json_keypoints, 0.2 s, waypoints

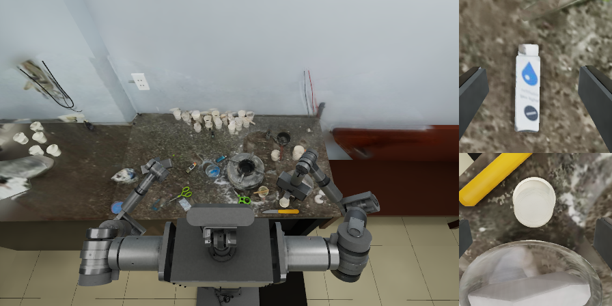R 339 -318 122, -1 0 -100, 60 80 0, 68. L 526 379 74, 42 11 -90, 28 -96 1, 50. Camera -126 -24 1315, 52 1 -86, 0 -100 -1
{"right": {"points": [340.5, -319.0, 241.6, 312.9, -353.4, 121.8, 365.9, -283.5, 121.5]}, "left": {"points": [475.8, 365.2, 182.2, 536.0, 345.0, 74.5, 515.9, 412.6, 73.7]}}

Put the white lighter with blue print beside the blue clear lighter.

{"right": {"points": [340.6, -318.9, 241.7, 312.6, -353.7, 121.8, 366.2, -283.3, 121.5]}, "left": {"points": [473.9, 364.1, 150.3, 533.2, 344.4, 42.1, 513.3, 411.7, 41.6]}}
